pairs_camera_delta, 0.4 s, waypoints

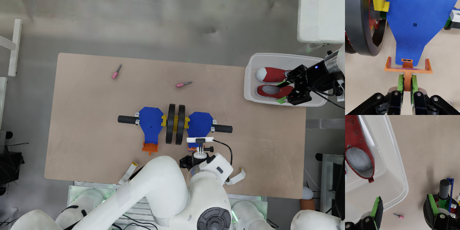R 407 -81 657, -40 32 86, -24 87 -44, 67. L 93 157 671, 6 -15 99, 100 1 -6, 9. Camera 819, 0 -5 -100

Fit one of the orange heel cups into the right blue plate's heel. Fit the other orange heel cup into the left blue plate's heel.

R: position x=+42 y=-28 z=+20 rotation rx=+7.1 ry=+4.1 rz=-6.3 grip=-1 | L: position x=+2 y=+5 z=+21 rotation rx=-4.3 ry=-1.5 rz=+2.8 grip=-9
